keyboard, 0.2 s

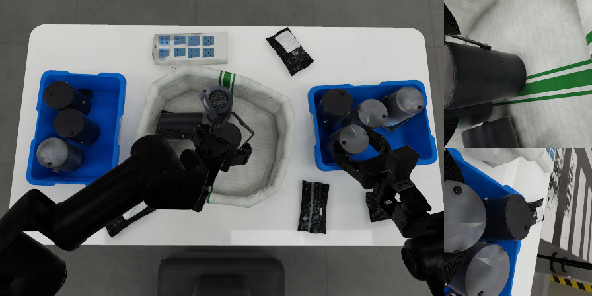R 333 778 164, -29 54 79, 94 0 34, 76. L 21 778 167, 23 84 49, -90 0 43, 94. Camera 874, 1 99 17, 100 -1 0

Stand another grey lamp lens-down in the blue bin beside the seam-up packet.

R> k1 z13 L> x39
